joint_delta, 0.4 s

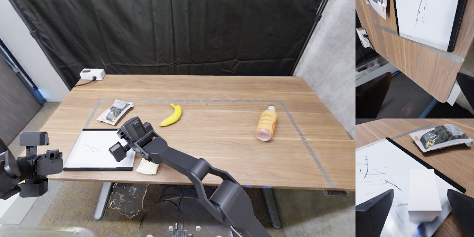R joints 48 151 123 -5 0 0, 466 269 49, 56 63 -53, 75 -66 0, 73. L joints 43 84 55 -18 15 121, 321 486 135, 66 25 -70, -73 0 -69, 86. Camera 46 38 629, 68 2 -73, 2 -100 -1

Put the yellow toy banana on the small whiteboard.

R498332284545503501513 L500500500500500500499
